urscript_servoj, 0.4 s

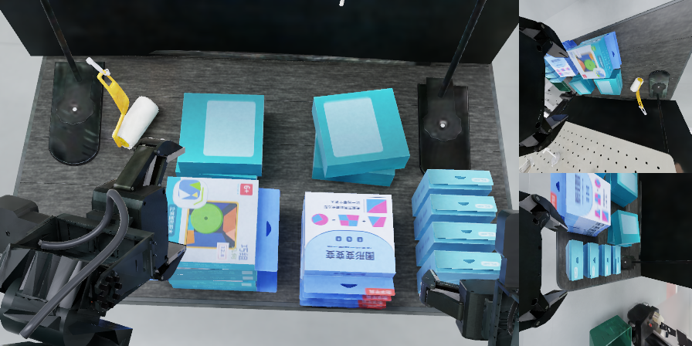R joints -9 -60 47 -120 -87 21 -56, 394 -236 111, 60 -2 -80, -3 -100 1, 106. L joints -4 38 -34 -135 128 -39 60, 439 119 261, 65 -37 -66, 71 -2 70, 106. Camera 163 29 907, 42 1 -91, 2 -100 0
servoj([-0.1554, -1.0442, 0.8159, -2.0998, -1.5228, 0.3666, -0.9730]) # right
rq_move(1) # right
servoj([-0.0725, 0.6655, -0.6013, -2.3646, 2.2270, -0.6888, 1.0467]) # left
rq_move(1) # left

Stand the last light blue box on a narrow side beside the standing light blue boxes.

servoj([-0.0065, -1.1285, 0.8311, -2.2271, -1.3340, 0.1742, -0.9670]) # right
rq_move(0) # right
rq_move(0) # left
